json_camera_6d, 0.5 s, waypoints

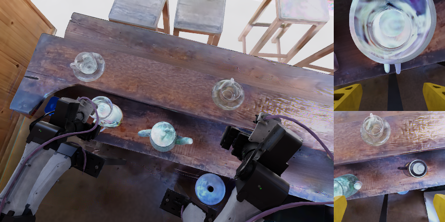R 230 82 654, 21 -23 95, 92 38 -11, 94. L -303 48 903, 16 -7 99, 89 43 -11, 67. Camera 1121, 0 -23 -97
{"right": {"position": [0.230, 0.082, 0.654], "rotation": [0.334, -0.896, -0.293, 0.919, 0.378, -0.108], "gripper": 0.094}, "left": {"position": [-0.303, 0.048, 0.903], "rotation": [0.418, -0.899, -0.131, 0.894, 0.433, -0.112], "gripper": 0.067}}

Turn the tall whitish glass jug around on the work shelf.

{"right": {"position": [0.230, 0.082, 0.654], "rotation": [0.334, -0.896, -0.293, 0.919, 0.378, -0.108], "gripper": 0.094}, "left": {"position": [-0.302, 0.049, 0.917], "rotation": [0.411, -0.898, -0.157, 0.897, 0.429, -0.106], "gripper": 0.066}}
